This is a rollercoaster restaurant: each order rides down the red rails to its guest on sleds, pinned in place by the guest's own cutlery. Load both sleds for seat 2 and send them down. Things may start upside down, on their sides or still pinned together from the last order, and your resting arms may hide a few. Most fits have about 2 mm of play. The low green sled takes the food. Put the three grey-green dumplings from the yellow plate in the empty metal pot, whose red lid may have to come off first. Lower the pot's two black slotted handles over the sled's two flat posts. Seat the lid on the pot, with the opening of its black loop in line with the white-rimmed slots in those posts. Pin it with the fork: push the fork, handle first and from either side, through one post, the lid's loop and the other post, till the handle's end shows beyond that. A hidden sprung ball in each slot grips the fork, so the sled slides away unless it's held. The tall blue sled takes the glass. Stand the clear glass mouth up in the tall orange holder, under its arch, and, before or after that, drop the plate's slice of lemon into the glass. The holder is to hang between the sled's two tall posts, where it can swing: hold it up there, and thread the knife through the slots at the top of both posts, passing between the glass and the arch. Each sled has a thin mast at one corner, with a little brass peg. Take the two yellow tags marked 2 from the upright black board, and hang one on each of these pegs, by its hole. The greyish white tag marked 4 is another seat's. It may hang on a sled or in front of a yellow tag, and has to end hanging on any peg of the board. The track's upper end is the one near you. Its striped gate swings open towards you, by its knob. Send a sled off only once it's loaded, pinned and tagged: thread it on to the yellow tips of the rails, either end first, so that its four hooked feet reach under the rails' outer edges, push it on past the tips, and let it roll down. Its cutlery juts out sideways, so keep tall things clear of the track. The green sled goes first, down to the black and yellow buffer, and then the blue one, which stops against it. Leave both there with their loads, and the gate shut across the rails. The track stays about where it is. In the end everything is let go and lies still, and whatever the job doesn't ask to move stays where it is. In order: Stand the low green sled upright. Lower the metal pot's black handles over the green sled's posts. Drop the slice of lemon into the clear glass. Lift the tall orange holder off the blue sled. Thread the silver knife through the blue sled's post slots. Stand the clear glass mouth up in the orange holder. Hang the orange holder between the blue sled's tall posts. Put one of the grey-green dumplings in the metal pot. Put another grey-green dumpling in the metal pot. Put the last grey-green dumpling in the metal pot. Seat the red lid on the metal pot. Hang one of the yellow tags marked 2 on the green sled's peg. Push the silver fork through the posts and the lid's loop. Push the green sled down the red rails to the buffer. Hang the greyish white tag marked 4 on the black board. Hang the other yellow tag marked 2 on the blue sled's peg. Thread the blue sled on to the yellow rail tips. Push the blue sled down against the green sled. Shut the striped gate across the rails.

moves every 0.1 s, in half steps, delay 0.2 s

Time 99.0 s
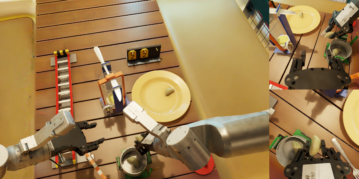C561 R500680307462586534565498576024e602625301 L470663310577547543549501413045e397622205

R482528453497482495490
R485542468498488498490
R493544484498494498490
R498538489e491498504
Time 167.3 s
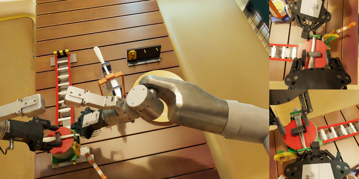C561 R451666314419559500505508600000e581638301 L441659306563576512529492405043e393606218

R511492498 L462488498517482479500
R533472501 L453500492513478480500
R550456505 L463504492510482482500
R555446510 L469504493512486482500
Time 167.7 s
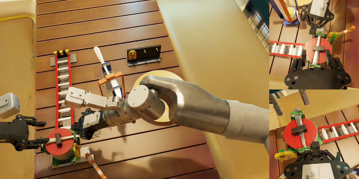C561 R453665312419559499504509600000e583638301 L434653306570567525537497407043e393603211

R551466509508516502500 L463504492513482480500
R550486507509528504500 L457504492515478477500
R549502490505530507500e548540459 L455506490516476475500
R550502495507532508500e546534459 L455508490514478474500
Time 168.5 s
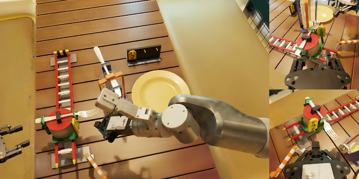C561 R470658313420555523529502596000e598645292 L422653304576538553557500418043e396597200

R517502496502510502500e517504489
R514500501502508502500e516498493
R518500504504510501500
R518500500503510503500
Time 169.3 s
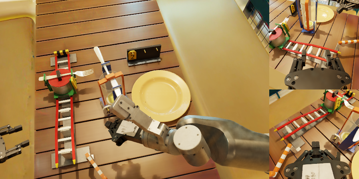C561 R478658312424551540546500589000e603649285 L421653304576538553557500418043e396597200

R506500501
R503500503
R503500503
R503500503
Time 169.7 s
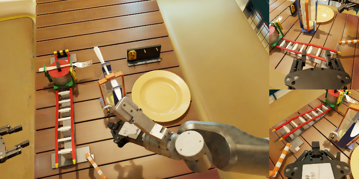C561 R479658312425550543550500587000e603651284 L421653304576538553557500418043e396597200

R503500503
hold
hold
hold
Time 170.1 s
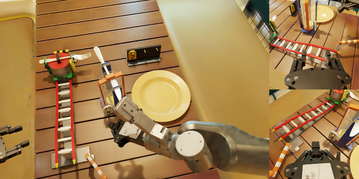C561 R479658312425550544550499587000e603651284 L421653304576538553557500418043e396597200

hold
hold
hold
hold
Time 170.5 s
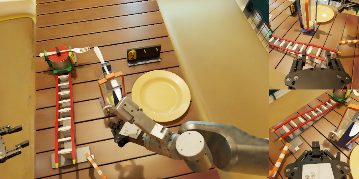C561 R480658312425550544550499587000e603651284 L421653304576538553557500418043e396597200

hold
hold
R498510508500508500539
R497520516502516502539
R491544523500530502530
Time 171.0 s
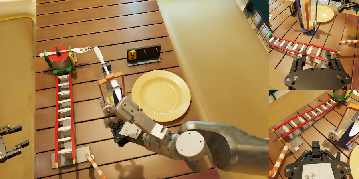C561 R480658313426550545551499586004e603652283 L421653304576538553557500418043e396597200

R491564533500544502510
R483574531499548504500
R483578531500548502500
R484570527498542502500e419552439
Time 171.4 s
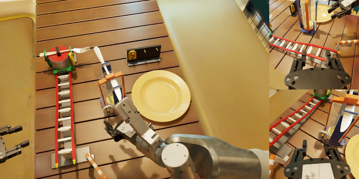C561 R479666321440547565572498569038e595659278 L421653304576538553557500418043e396597200

R484560525500538502500e422544436
R490546518498528502500
R492532508498516502500
R497510505500508502500
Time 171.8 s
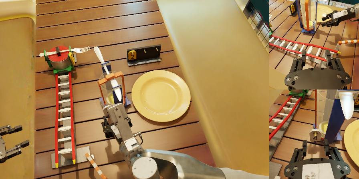C561 R477678327461545580590499544038e580668268 L421653304576538553557500418043e396597200

R498504502e491506484
Re495506487
hold
hold
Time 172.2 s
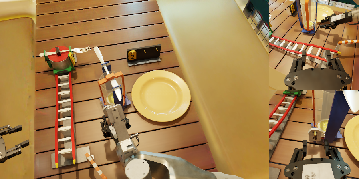C561 R477681328465545582592499539038e577669265 L421653304576538553557500418043e396597200

hold
R494506509
R490510516
R491508521500498500500
R495502513
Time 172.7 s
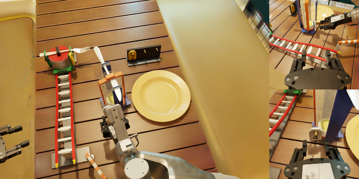C561 R476682329465545582592500540038e576670264 L421653304576538553557500418043e396597200

R499502512e491506486
R497504512e489506483
R496510509
R495506511
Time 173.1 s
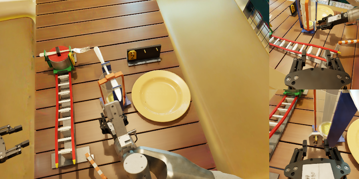C561 R475683332464545582591499541038e575669265 L421653304576538553557500418043e396597200

R495504513
R495502511
R498500508
hold
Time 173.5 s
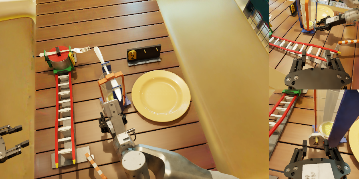C561 R474685334464546581591500541038e574670264 L421653304576538553557500418043e396597200

hold
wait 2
R500498500500500500487
R500498500500500500487
R500498500500500500491
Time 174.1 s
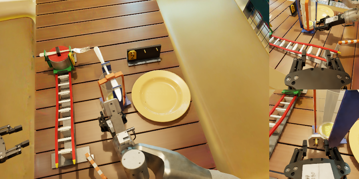C561 R474685334464545581591500541036e574670264 L421653304576538553557500418043e396597200

R500500500500500500494
R500500500500500500494
R500500500500500500494
R500500500500500500504
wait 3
R503496495
R505492489
R509490477
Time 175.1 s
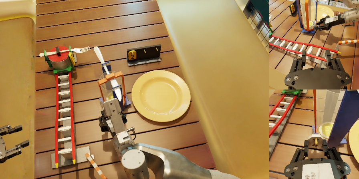C561 R474684334464545582591500540031e574670264 L421653304576538553557500418043e396597200

R513490470
R523490470
R532492474e526510465
R556502498500502498500e543508464
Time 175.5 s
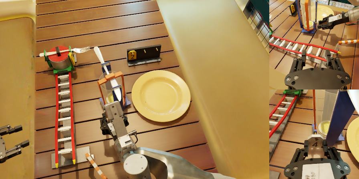C561 R476682330464545582591500540031e576670262 L421653304576538553557500418043e396597200

R574512518
R583512549502506500500
R581508567502508500500e550492497
R574506584500510498500e530492503
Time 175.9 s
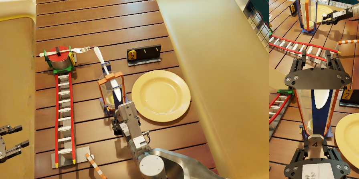C561 R486681332465545582592500540031e584671258 L421653304576538553557500418043e396597200

R568506593500512498500
R555506602500512498500
R546504608500512498500
R535504612500512500500
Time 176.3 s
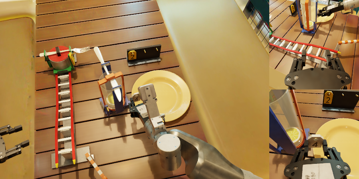C561 R499682348470545584594500534031e590669261 L421653304576538553557500418043e396597200

R528506615500512500500
R520508615500512500500
R516510614500512500500e449484546
R508512602500510500500e446482541
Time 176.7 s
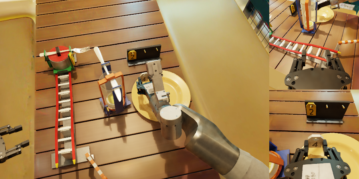C561 R506684370477545586596500526031e586666270 L421653304576538553557500418043e396597200

R506516592498510500500
R504512566500506498500
R502506546500504498500
R500506518
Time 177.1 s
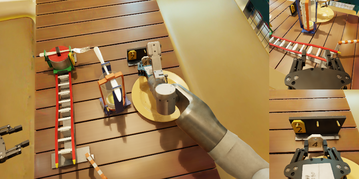C561 R507687390482545587598500520031e577662278 L421653304576538553557500418043e396597200

R499502506
hold
hold
hold
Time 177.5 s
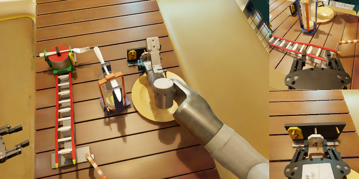C561 R507688394484545588598499519031e575660281 L421653304576538553557500418043e396597200

hold
R499502506
R497502514
R499504516
R499504516
R498504508
R496502507
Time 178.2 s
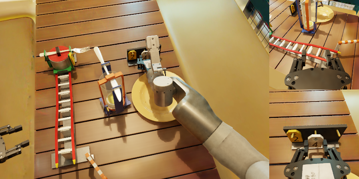C561 R507688396484545588598499519031e574659283 L421653304576538553557500418043e396597200

R496504509e503488513
R498504508e507488514
R502504511
R501506513
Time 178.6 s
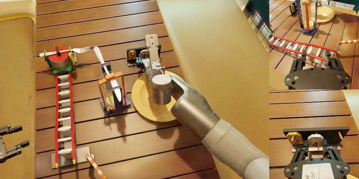C561 R506689398483545588598500519031e573658284 L421653304576538553557500418043e396597200

R500504508
hold
hold
hold
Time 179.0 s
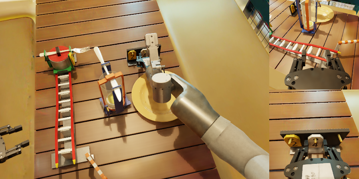C561 R506689400484545588598499519031e573657286 L421653304576538553557500418043e396597200

hold
R500500500500498500514
R500500500500498500511
R504500501500500500507
hold
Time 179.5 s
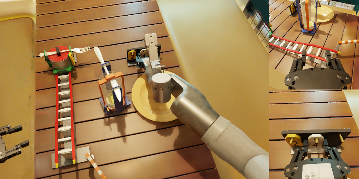C561 R506690400483545587598499519038e573657286 L421653304576538553557500418043e396597200

hold
hold
R499490475
R499480451
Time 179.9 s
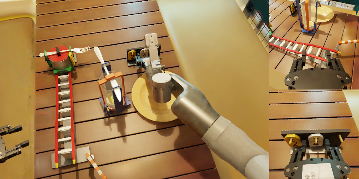C561 R506689400483545588598499519042e573657286 L421653304576538553557500418043e396597200

R464488457
R437498478
R435500490
R456498496
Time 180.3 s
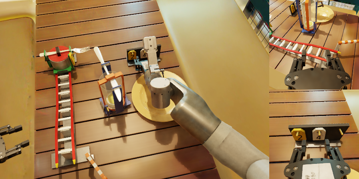C561 R503687393484545588598499519042e574659283 L421653304576538553557500418043e396597200

R482500500
R492500498
hold
hold
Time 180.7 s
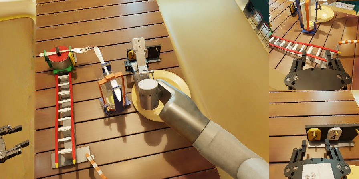C561 R496687393483545587598499519042e567658284 L421653304576538553557500418043e396597200

R496504509
R494508517
R494508519
R494504511
R494504507
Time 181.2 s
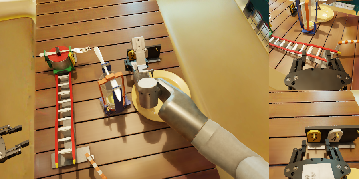C561 R495688395483545587598499519042e566657285 L421653304576538553557500418043e396597200

R494504509e502486517
R495506511e502482519
R500502516
R499506514
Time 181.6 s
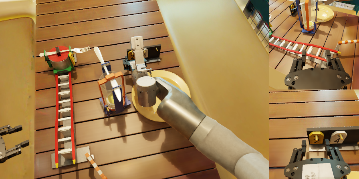C561 R494689396483546587598500519042e565655287 L421653304576538553557500418043e396597200

R496504507
R496500501
R496500499
R496500499
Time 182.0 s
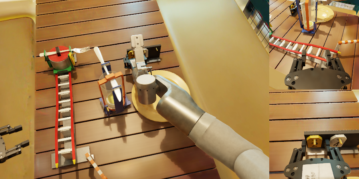C561 R494690399483545588598499519042e564653289 L421653304576538553557500418043e396597200

R496498499
R496498499
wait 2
R498500500500500500483
R500500500500500500483
R500500500500500500489
R502500500500500500494
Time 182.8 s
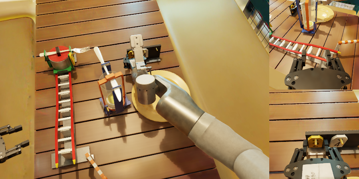C561 R494690399483545587598499519034e564653289 L421653304576538553557500418043e396597200

R502500500500500500494
R500500500500500500494
R500500500500500500504
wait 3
R502496490
R504490482
R507490469
R509486461
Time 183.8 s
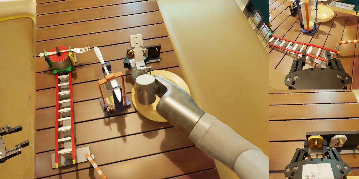C561 R494689398483545588598499520031e565654288 L421653304576538553557500418043e396597200

R524484438500496502500
R539484418500492502500
R546490404502490500500e595534449
R542486395502488500500
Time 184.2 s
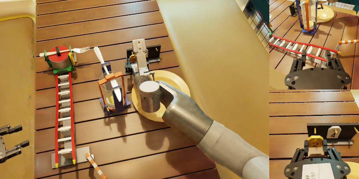C561 R497685388481545587598499522031e573658284 L421653304576538553557500418043e396597200

R529488386502488500500
R520486383502490500500
R498492379502490500500
R484492376502492502500e521526431
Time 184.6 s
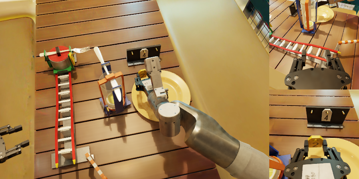C561 R504681367474543587596499529031e590664273 L421653304576538553557500418043e396597200

R464500375500492502500e497530432
R449504380498492502500
R424506397496492501500
R411506411494492501500
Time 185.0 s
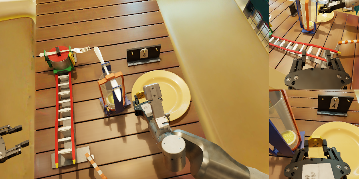C561 R501679343470541586594499534031e593668261 L421653304576538553557500418043e396597200

R408508443494492499500e419522466
R411514468494492499500e416516471
R437516488494498501500
R461510500
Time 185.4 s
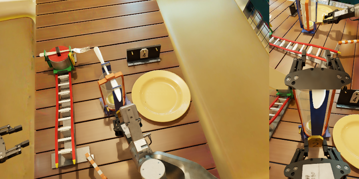C561 R484680329465543583592499539031e582672256 L421653304576538553557500418043e396597200

R481504502
R493500503
hold
hold
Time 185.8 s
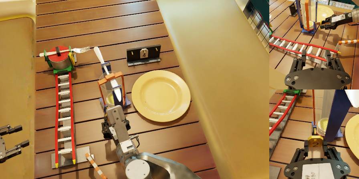C561 R477682328465545582592500540031e574673254 L421653304576538553557500418043e396597200

R496500509
R492502517500498500500
R495500513
R497502512
R495504511
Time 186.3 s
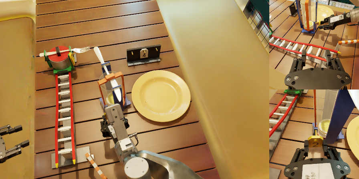C561 R475682329464545582591500541031e573672256 L421653304576538553557500418043e396597200

R495504513
R495502513
R497504514
R495504511
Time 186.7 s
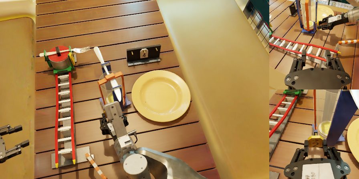C561 R475683332464545582591499541031e573672257 L421653304576538553557500418043e396597200

R498502508
hold
hold
hold
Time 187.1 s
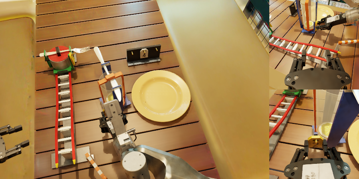C561 R474683333464545582591499541031e572672258 L421653304576538553557500418043e396597200

R500500502500502500514
R500500502500500500508
R508486475
R517472452
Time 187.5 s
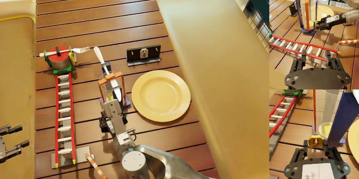C561 R474683333464545582592499540037e572672257 L421653304576538553557500418043e396597200

R483452445509492504500
R453434453519486508500
R447418480519488508500
R454406504515492507500
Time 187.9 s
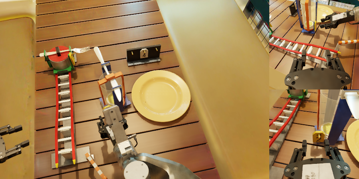C561 R473676326461540583590499543039e572672256 L421653304576538553557500418043e396597200

R471396530511498506500
R484394544507502504500e446486523
R515406563505504503500e469486530
R535420573
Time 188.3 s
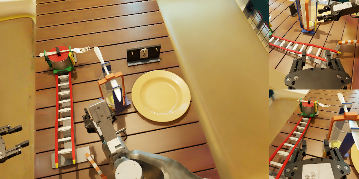C561 R465658328456531584588498547039e567670261 L421653304576538553557500418043e396597200

R559454575504502501500
R569480568
R555502549
R538500533504502499500e544492524
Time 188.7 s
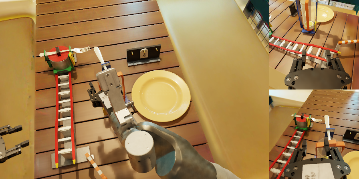C561 R473645341456529585588499547039e566668267 L421653304576538553557500418043e396597200

R516502512e527492518
R507500504
hold
hold
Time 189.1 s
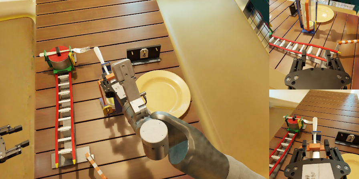C561 R479645347457528586589498546039e573667271 L421653304576538553557500418043e396597200

hold
R497510505
R495518511
R495522513
R496514507
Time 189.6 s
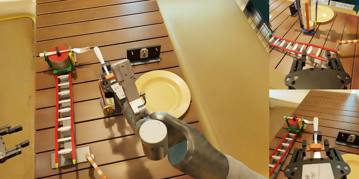C561 R478646347456527586589498546039e574667271 L421653304576538553557500418043e396597200

R497512505
R497512505e511492517
R498514508e512490519
R498512510
